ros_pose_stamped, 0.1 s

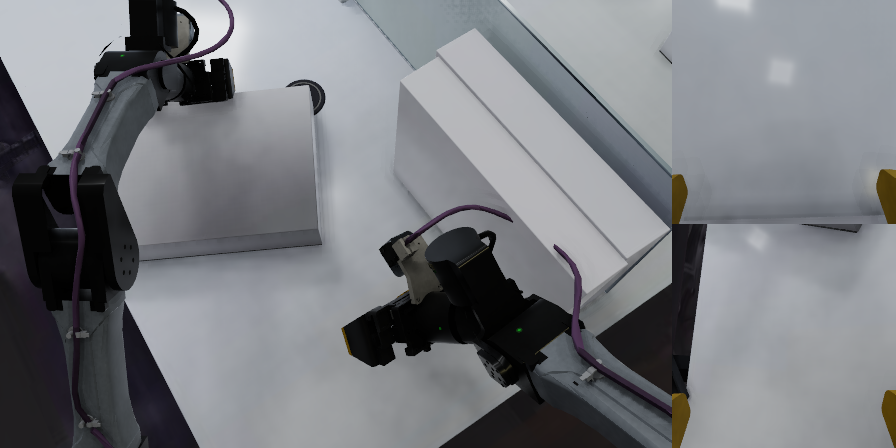R 247 32 112, 10 73 -67, 60 -58 -55, 93. L 599 374 50, 51 10 -85, 20 -98 0, 93. Camera 57 0 901, 36 12 -93, 14 -99 -8
right_pose: {position: {x: 0.2473, y: 0.0322, z: 0.1122}, orientation: {x: -0.874, y: -0.272, z: -0.169, w: 0.366}}
right_gripper: {position: 0.0930}
left_pose: {position: {x: 0.5987, y: 0.3745, z: 0.0503}, orientation: {x: -0.957, y: -0.099, z: -0.271, w: 0.025}}
left_gripper: {position: 0.0930}

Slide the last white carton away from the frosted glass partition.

right_pose: {position: {x: 0.2471, y: 0.0323, z: 0.1121}, orientation: {x: -0.874, y: -0.271, z: -0.169, w: 0.366}}
left_pose: {position: {x: 0.5851, y: 0.3667, z: 0.0387}, orientation: {x: -0.966, y: -0.092, z: -0.241, w: 0.023}}
